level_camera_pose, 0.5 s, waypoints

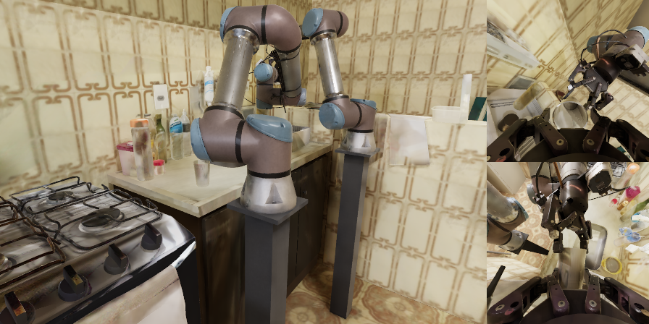R 198 2 1643, -7 97 -23, -95 0 31, 57. L 180 8 1602, 32 9 94, 69 -71 -17, 87. Camera 546, 0 28 96, 100 0 0
R549500661493597477405500531057 L545502651532509594569429483087

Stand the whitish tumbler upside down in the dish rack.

R549500661493597477405500531017 L546502651532509594569429483048
